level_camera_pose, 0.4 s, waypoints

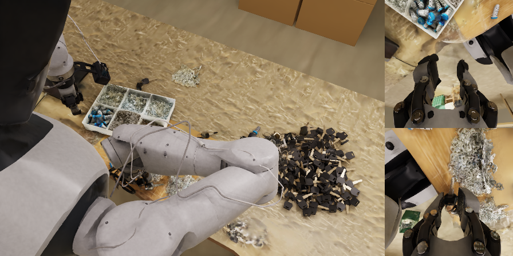R -162 973 489, -3 99 15, 84 -6 55, 23. L -347 837 656, 0 100 0, 37 0 -93, 31. Camera 1005, 0 82 57, 100 0 0
R460743372497599515584494555023 L413709414500600500537500407031

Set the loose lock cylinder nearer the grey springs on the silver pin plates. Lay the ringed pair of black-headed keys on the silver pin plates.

R459746372497599515583494555000 L413709415500600500537500407032
